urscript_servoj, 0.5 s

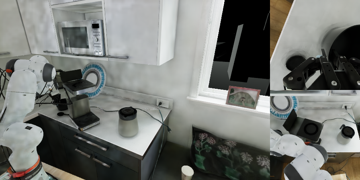R joints 10 27 29 -109 -27 145 125, 551 414 73, 22 11 -97, 91 33 25, 20. Camera -283 -719 693, 86 36 -37, 38 -93 -1
servoj([0.1740, 0.4638, 0.5095, -1.9013, -0.4759, 2.5342, 2.1798])
rq_move(197)

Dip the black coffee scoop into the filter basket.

servoj([0.1292, 0.3643, 0.5611, -1.9377, -0.4101, 2.4492, 2.1243])
rq_move(164)
